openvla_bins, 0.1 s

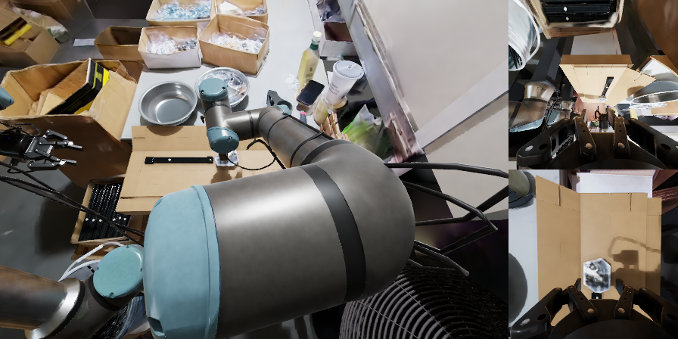R -114 -74 800, -2 44 90, 2 90 -44, 76. L -592 -47 664, 88 19 43, -2 -90 43, 50. Camera 754, 3 -43 -90

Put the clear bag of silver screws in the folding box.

128 128 129 128 128 128 221 128 128 128 128 128 128 144
